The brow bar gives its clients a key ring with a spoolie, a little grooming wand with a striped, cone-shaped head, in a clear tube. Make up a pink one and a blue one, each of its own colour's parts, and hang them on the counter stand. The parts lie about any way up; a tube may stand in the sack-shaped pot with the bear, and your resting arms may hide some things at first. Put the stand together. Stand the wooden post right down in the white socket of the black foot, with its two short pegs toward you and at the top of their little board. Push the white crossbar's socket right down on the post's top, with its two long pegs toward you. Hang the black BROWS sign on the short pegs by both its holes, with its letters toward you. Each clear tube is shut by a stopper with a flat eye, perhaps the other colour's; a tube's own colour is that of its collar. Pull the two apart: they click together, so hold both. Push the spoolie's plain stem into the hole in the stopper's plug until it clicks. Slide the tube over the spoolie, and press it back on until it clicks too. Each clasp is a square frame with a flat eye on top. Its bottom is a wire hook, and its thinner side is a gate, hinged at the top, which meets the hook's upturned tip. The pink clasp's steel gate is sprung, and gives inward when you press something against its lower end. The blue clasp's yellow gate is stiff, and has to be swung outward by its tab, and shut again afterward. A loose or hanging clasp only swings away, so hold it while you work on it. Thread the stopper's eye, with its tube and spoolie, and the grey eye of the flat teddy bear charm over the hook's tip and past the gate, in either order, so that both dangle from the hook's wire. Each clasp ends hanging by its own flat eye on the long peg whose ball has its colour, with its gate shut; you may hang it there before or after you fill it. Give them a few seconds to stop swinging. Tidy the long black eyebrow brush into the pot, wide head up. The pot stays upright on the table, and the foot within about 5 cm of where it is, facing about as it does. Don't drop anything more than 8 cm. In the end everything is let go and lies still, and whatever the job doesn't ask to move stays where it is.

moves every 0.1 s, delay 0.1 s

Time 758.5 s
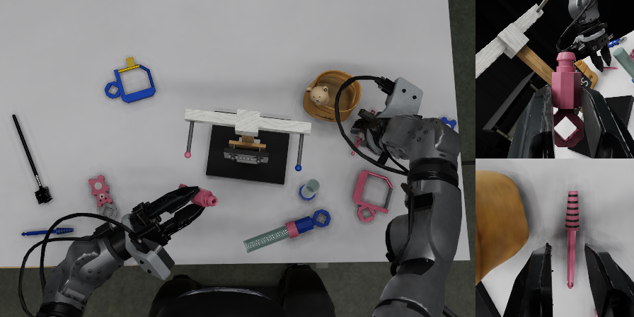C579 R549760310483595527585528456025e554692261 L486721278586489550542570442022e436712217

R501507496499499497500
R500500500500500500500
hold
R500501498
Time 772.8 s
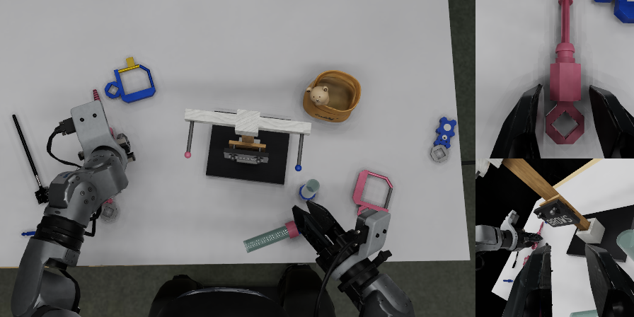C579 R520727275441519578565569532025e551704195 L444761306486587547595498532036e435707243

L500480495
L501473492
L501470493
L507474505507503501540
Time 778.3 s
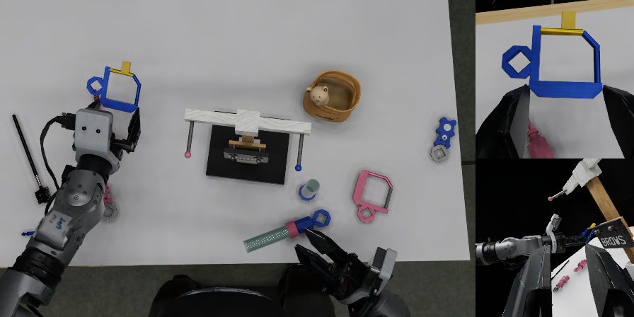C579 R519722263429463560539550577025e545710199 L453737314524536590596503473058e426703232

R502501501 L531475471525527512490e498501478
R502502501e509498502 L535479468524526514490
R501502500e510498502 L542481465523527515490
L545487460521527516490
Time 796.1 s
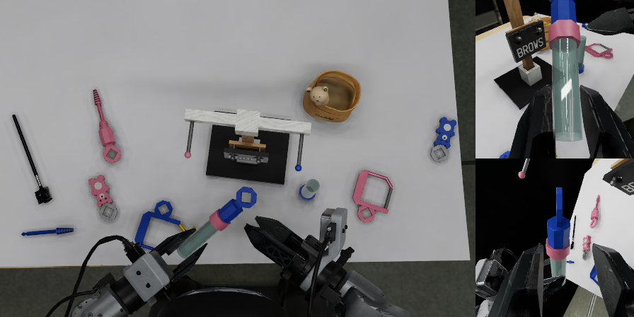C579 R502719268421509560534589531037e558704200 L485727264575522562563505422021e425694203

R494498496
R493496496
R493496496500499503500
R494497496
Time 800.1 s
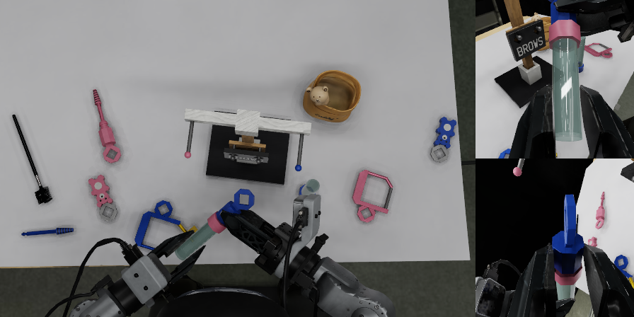C579 R494718273421511560534589529021e554709206 L484728263575523562563504422021e424693203

R511493510501503499490 L492507495499500501490
R505493504 L494503496
R503494503 L495504498
R502495502 L497503499
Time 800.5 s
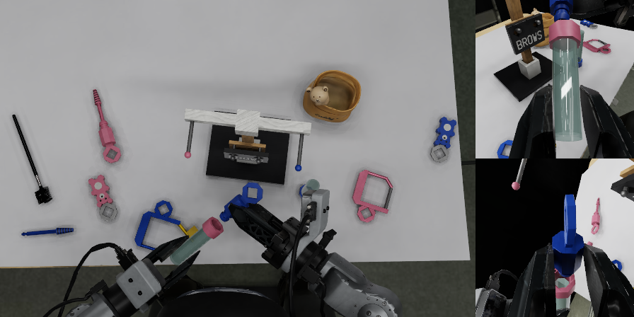C579 R497717275422512561535589528021e555709207 L482729262576522562562504422021e424693202

R501496502 L498503500
R501496501 L498503500
R501496501 L498503500
R501497501 L498503500
R500497501 L499502500
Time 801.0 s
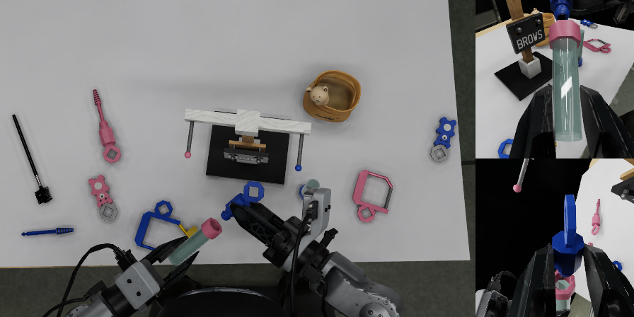C579 R497717275422511561535589528021e556709207 L482729262575522562562504422021e424693202

R500498501 L499502499
hold
hold
hold
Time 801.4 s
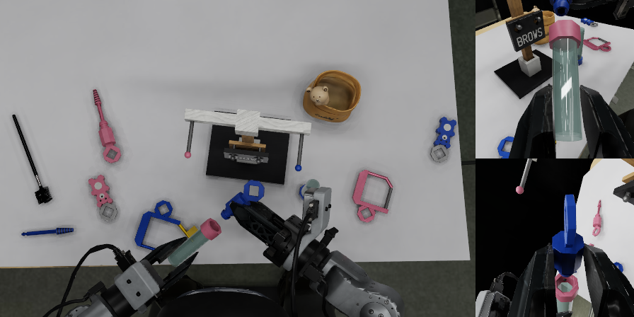C579 R497716275422511561535589529021e556708207 L482729261575523562563504422021e424693202

hold
R507498498 L505508505497500503490
R514496496 L510516509494501507490
R526493493 L519530517489502512490
R533490492 L526539521485503516490
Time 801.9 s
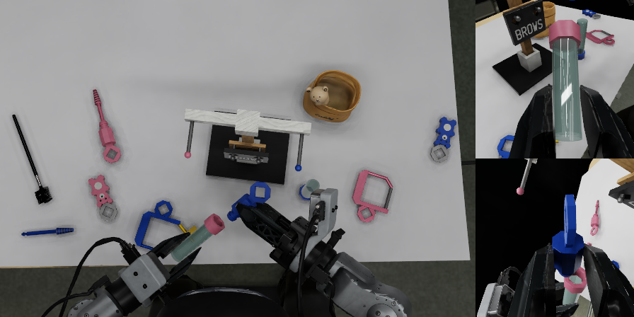C579 R501715274421512561536589529021e559706206 L484734265574532560562505421021e426697207

R531490493 L529547522481503518490
R525490495 L528550519479503519490
R515493499 L522544512481503517490
R508497500 L515538507484502515490
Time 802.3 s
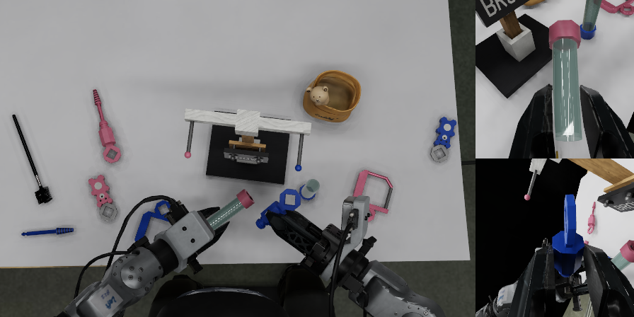C579 R510712272421511561535589529021e564700202 L495749275566558548558502418021e432709219

R503499501 L506533501490501509490
R502501500 L503530500496501504490
R502501500 L500522500
R502501500 L503513502
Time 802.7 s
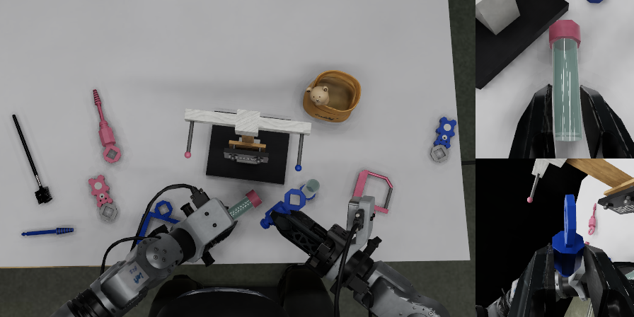C579 R510712272421510561534589529021e565700202 L495759274562566543558499418021e436712224

R502501500 L503505502
L503501502
hold
hold
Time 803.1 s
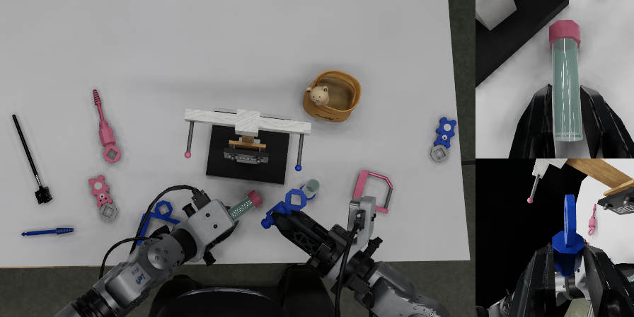C579 R510712272421510561534589529021e565699202 L496760275563564544557500418021e436713224

hold
L500500500500500500516
L500500499500500500516
L500500500500500500514
L501498501
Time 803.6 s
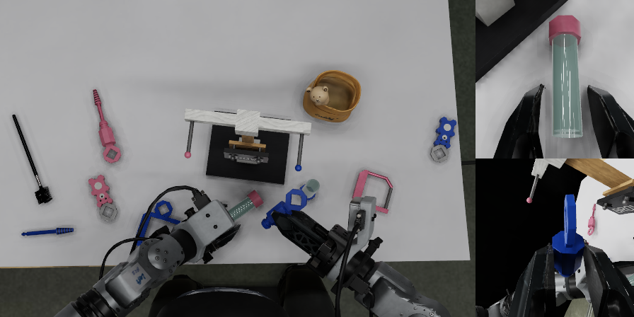C579 R510712272422510561535589529021e565699202 L496761274563565543557500418035e436713224

L495491497
L490485493
L486478491
L488475492502500497500
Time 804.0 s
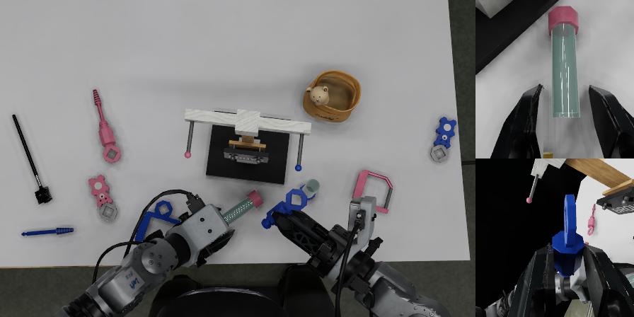C579 R510712272422510561535589529021e565699202 L492758272562566543557500418036e433710222

L482478496500502496489
L477481500499504495489
L463478503496507492493
L452475503494509490500
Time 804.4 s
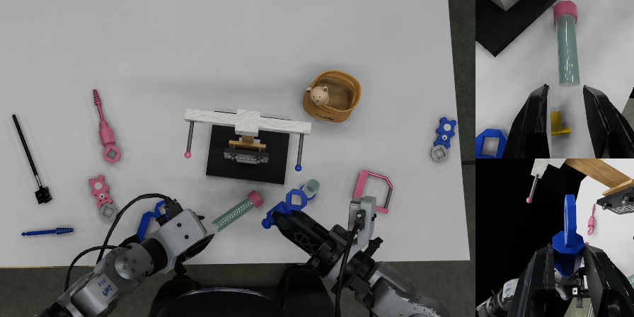C579 R510712272422510561535589529021e565699202 L483753269566565537552495415026e426702220

L442474505493509490500
L442471507493509489500e487475501
L439474507494510494500e491481505
L435478507495511499500
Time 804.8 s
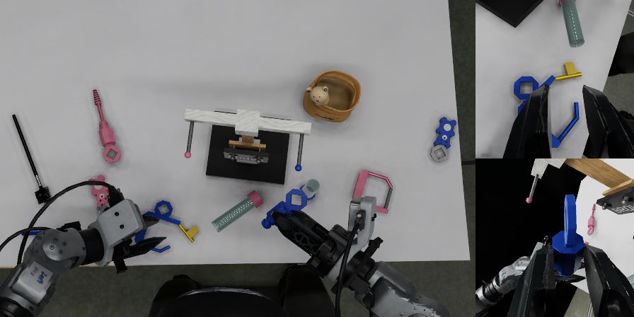C579 R510712272422511561535589529021e565699202 L464746268577561520539479410025e420692221

L434488505496512512500
L436495504498513521500
L444503502500513530500
L453508501502512532500
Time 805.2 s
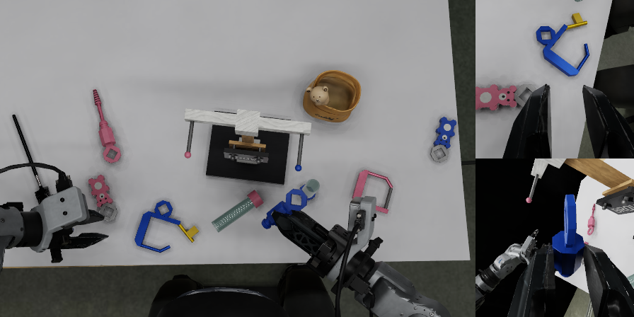C579 R510712272422511561535589529021e565699202 L441745268561579503527483405025e417686225

L459511501503512534500
L463511503504512534500
L463511504504512535500
L462511503504511535500
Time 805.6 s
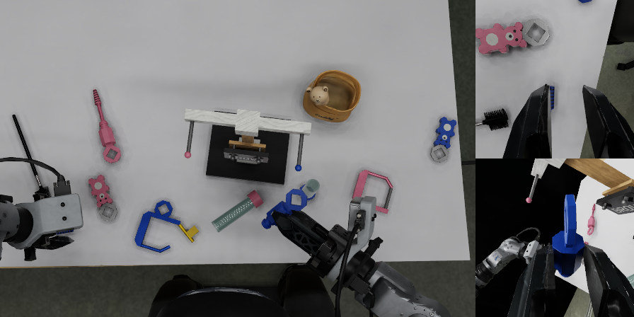C579 R511712272422511561535589529021e565699202 L431749267531595498518492402025e417682227

L467508503504509529500
L472504504504507524500
L482500505503504514500e500503499
L489497506502502507500e500503499
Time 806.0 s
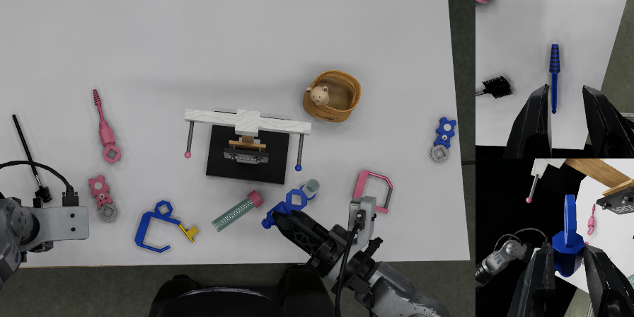C579 R511712272422511561535589529021e565699202 L423753266503600498509498400025e417681227

L494495507502500503500
L494494508503500502500
L495495508503499501500
L496495508503499501500
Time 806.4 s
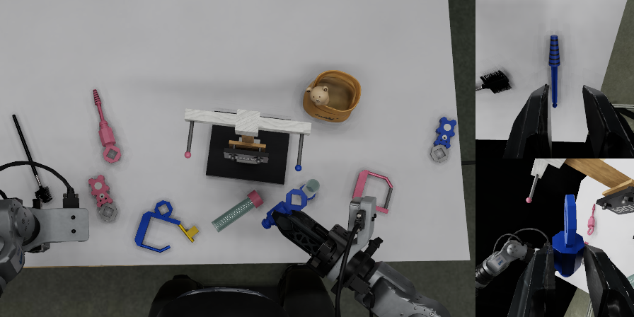C579 R511712272422511561535589529021e565699202 L422753267501600498508498400025e417682227

L496497505
L497498503
L498498502
L499499501
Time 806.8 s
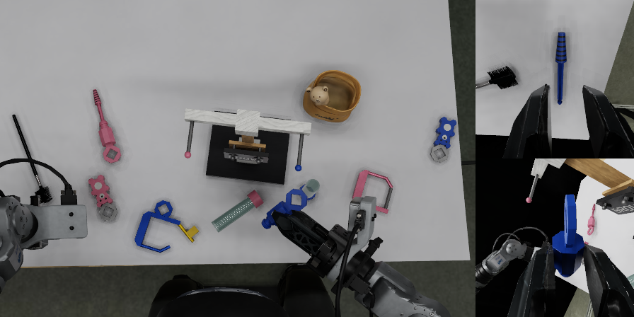C579 R511712272422511561535589529021e565699202 L421752268501600499509499400025e417682227

L499499501
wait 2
L500503500
L500506500
L500508500
L501509498
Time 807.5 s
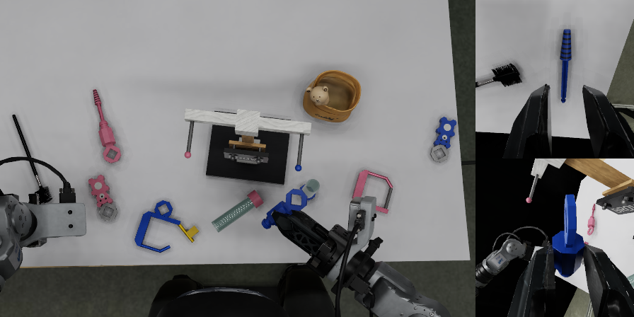C579 R511712272422511561535589529021e565699202 L421753268500600500510500400025e417683227

L501509499
L501509498
L501509498
L500510498
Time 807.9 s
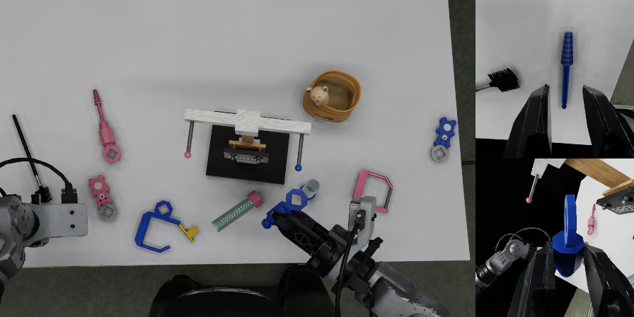C579 R511712272422511561535589529021e565699202 L421755268500600500510500400025e417685228

L501509499
L501510499500501500500
L501509499
L501508498
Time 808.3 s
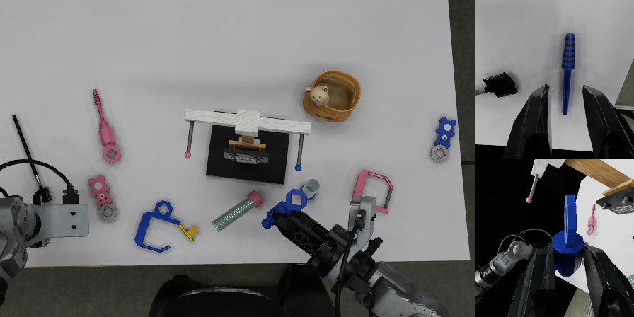C579 R511712272422511561535589529021e565699202 L421758268500600501509501400025e418687228

L501507498
L502508498
L502509498
L502508498
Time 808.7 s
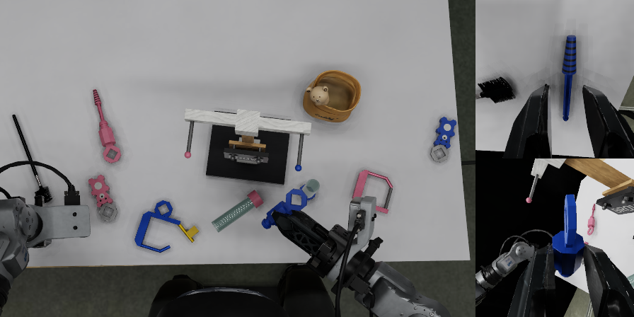C579 R511712272422511561535589529021e565699202 L420760268500600501509501400025e418688228

L501508499
L502508498
L502506498
L500500500
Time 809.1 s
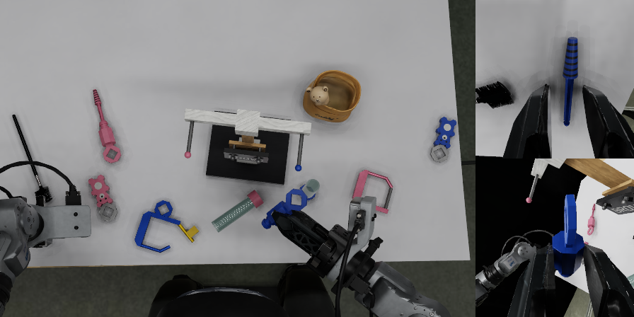C579 R511712272422511561535589529021e565699202 L420761269500600500508500400025e419689228

hold
hold
hold
hold
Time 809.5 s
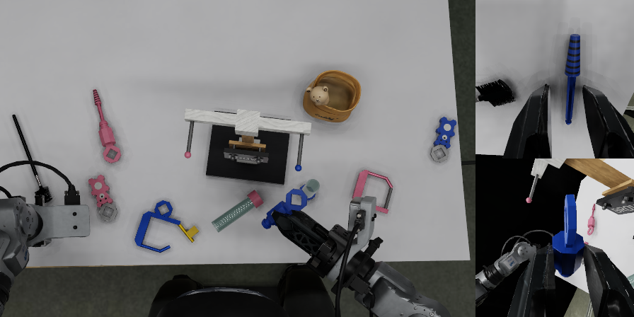C579 R511712272422511561535589529021e565699202 L420761269500600501509501400025e419689228

L500501499499500500475
L500501499499500500475
L501501499500500500488
L501501499500500500495
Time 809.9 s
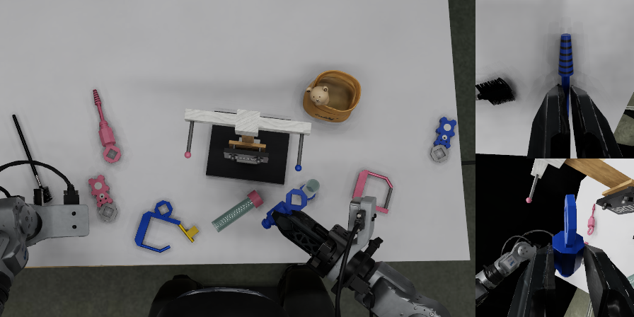C579 R511712272422511561535589529021e565699202 L420761269499600501509501400005e419689229

L502501499500500500495
L501501499500500500495
hold
hold
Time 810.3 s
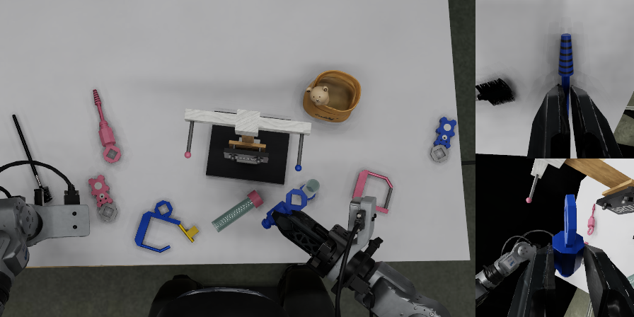C579 R511712272422511561535589529021e565699202 L420761269499600501509501400005e418688228

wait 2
R499500501504500496490 L501485499
R499501502509500492490 L500469499
R497500503518499484490 L501472501
R494500504524499479490 L502484506
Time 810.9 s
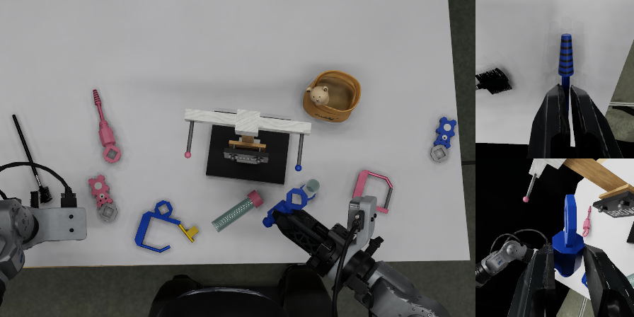C579 R511713273423512562543583537021e564700202 L419754268498600500509500400005e417685227

R493500505528499476490 L503496504
R493500505529499476490 L499497503
R493500505529498475490 L499497503
R493499505529498475490 L498497502
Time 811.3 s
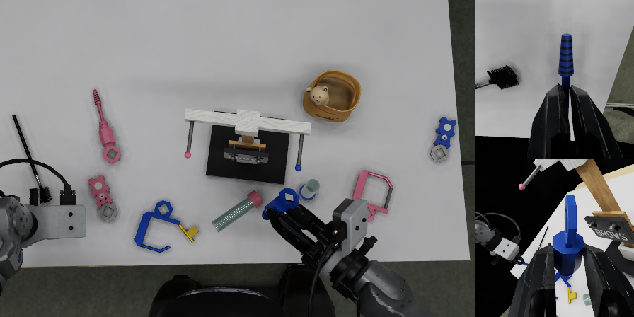C579 R509714274426514566562552559021e562702201 L420754268500600500509500400005e417683227

R493499505529498475490 L498498502
R492498504529498476490 L499499502
R492499505529498476490
R492500505529499476490
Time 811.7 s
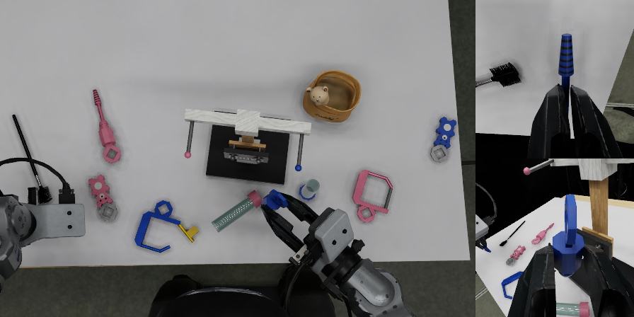C579 R508714276428513568570510571021e560703202 L420753268500600501509501400005e417683227

R493500505529499476490
R492500504529498476490
R492501502529496476490
R492502501529494476490
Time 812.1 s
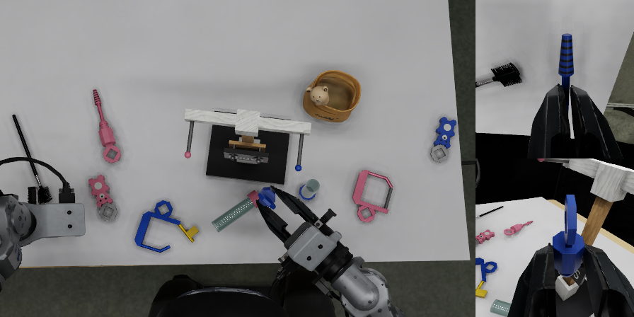C579 R506715278431510571565466568021e560705204 L420753269500600501509501400005e417683228

R492504498529491477490 L508497501497496495496
R491505497529489478490 L516494503495493490496
R491507495528486479490 L531488505492487481496
R492508494527485479490 L540484507490484474496
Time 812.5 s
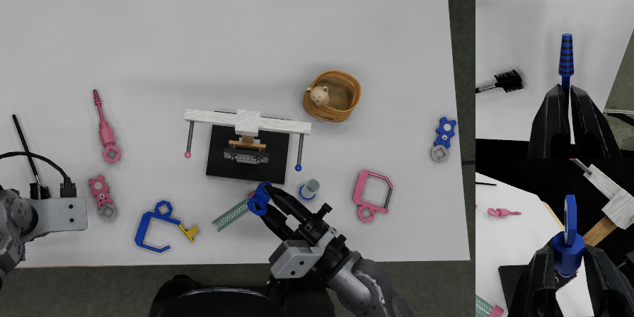C579 R504716278425507566543429556021e563705209 L425752270510599496516495401005e418685229

R493510492526483480490 L546481509489481470496
R493510491525482480490 L547481509489481470496
R494511491525481480490 L547480509488481470496
R494511491525481480490 L547479509488481469496
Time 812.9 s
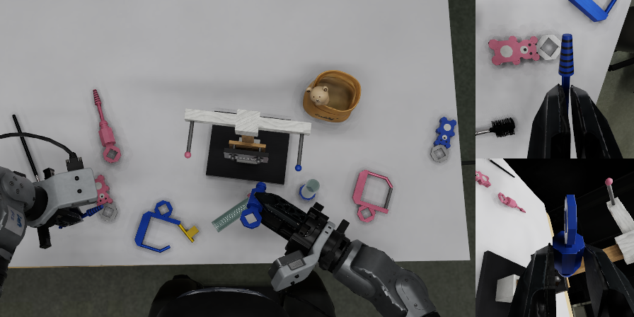C579 R502720276414509551512408536021e566704216 L441745273545589490531474409005e420690233

R495512492525482480490 L547479510488480469496
R495512492525482480490 L547478510488480469496
R495512492525482480490 L547477512489480469496
R495512492525482480490 L547476512489481469496
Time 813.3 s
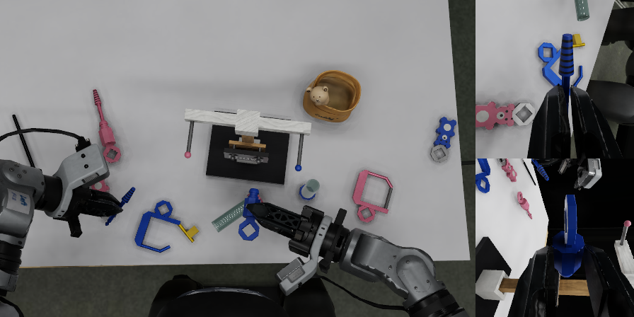C579 R501724273408518535483402507021e568702222 L458739276576565493537448423005e423696236

R496512493525482480490 L547476513490481469496e510516502
R495510493526481480490 L546476512489481469496e513519499
R495510493526481480490 L546475512489481469496
R495510493526481480490 L547475512489481469496
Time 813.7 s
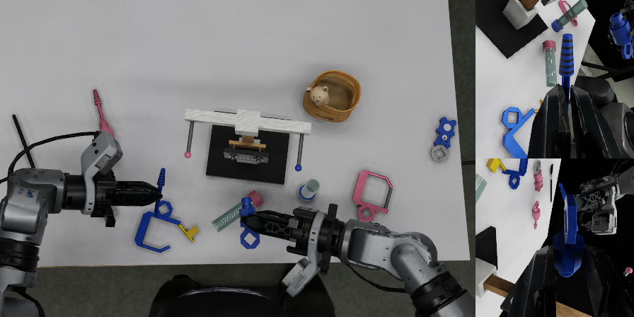C579 R499728270408533521462412473021e569701227 L474733281594534507531426440005e428703235

R496507495522484484490 L546473512490482469496
R497505496517488487490 L546473512490482469496
R498502499510493493490 L537477510492485474496
R499500501505497497490 L529480507494489480496
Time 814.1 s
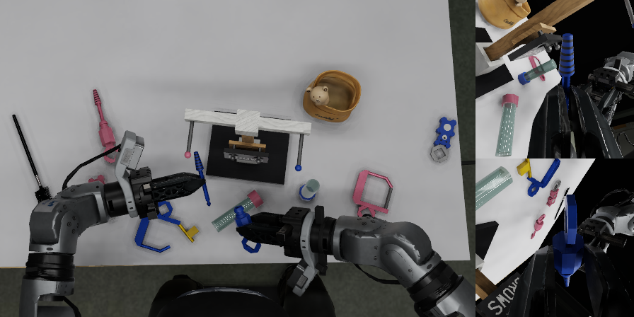C579 R498731267412544515455426450021e570700231 L490726285596502528514411457005e438713232

R499498503 L516486503498495489496
R499497502 L509490499500499494496
R499497503 L504494497
R499497503 L505495497
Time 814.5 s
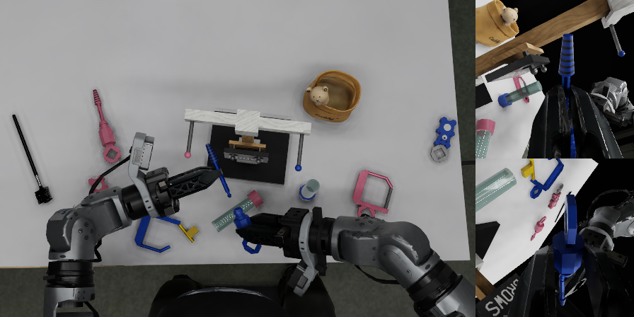C579 R498731267412545514454427449021e570699231 L492724287594495533510409460005e442716230

R499498503 L505495497
L505495497
L505495497
L503497497
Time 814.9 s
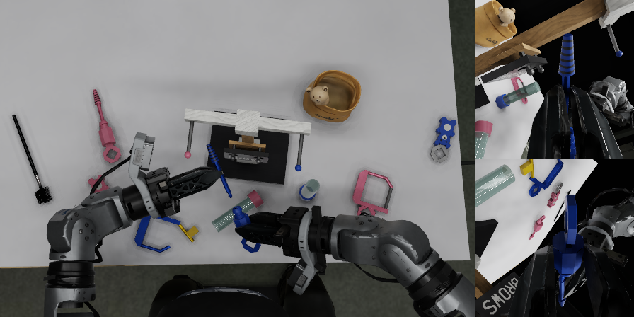C579 R498731268412545515455427448021e570699231 L493722286594494532508409459005e442716230

L502499498
hold
hold
hold
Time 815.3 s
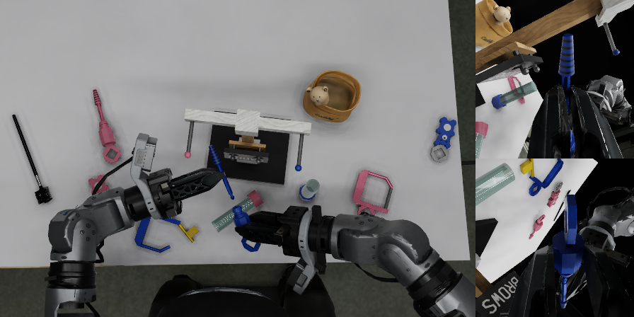C579 R498731268412545515455428448021e570699231 L493722286594493532507409459005e443716230

hold
L501501498
L502503496
L502504495
L502504494
L502504494
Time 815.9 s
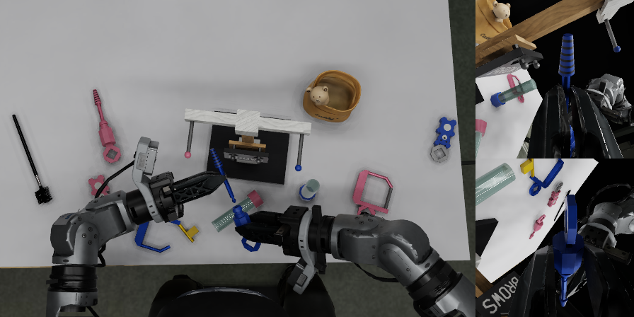C579 R498731268412545515455428448021e570699231 L494723285594493532507409459005e443716228

L502502495
L503502495
L503503494
L502504496
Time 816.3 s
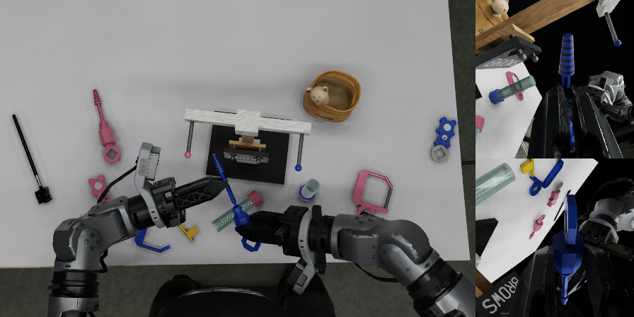C579 R498731268412545515455428448021e570699231 L495724283594493532507409459005e443717227

L502504496
L502504495
L502504495
L502503497
